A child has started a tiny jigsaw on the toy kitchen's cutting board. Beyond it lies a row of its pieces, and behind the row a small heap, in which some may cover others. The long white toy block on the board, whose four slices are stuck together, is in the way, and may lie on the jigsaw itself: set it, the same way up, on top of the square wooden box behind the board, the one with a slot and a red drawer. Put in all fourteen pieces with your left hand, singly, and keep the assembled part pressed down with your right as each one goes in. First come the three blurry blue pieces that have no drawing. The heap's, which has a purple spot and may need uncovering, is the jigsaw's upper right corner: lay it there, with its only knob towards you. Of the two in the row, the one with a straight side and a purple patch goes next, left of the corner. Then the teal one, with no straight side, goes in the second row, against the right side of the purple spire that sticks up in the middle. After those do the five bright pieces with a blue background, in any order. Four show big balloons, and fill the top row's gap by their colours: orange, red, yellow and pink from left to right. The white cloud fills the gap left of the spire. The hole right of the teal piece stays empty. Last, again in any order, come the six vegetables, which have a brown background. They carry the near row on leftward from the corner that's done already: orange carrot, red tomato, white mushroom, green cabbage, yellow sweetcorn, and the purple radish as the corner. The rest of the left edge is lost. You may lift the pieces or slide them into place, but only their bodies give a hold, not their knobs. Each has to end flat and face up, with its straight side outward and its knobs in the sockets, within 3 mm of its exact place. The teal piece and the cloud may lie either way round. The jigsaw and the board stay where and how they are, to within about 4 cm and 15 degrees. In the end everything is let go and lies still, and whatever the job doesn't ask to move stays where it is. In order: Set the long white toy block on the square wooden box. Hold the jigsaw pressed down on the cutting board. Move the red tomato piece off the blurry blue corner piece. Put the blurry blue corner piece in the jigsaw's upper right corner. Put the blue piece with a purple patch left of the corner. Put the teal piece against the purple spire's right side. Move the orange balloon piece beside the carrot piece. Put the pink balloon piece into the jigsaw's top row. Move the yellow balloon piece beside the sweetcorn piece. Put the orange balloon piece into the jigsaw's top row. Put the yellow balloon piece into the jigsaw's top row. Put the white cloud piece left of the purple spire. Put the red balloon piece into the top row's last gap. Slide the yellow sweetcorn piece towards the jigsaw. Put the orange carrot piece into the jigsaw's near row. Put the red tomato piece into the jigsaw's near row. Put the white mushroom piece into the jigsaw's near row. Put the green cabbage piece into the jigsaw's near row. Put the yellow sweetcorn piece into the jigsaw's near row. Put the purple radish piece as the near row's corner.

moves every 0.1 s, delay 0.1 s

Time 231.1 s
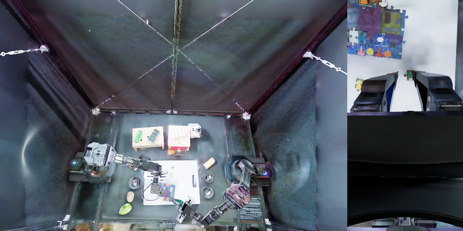C564 R502810257426539555441501420000 L485808284507598483600494502021

R502504501
R502504501
R502504501
R503504502 L498503500
R503504502 L497505500500500501500
R502504501 L496505500
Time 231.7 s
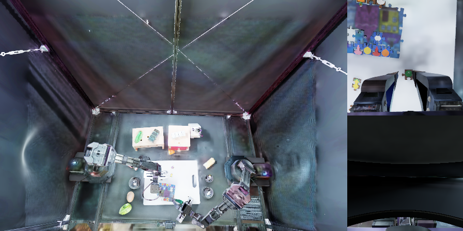C564 R502810257426539555441501420000 L484809285506598483600494502021

R502504501 L496505500500500502500
R503504502 L496506500
R502504501 L497507500500500502500
R502504501 L498505500
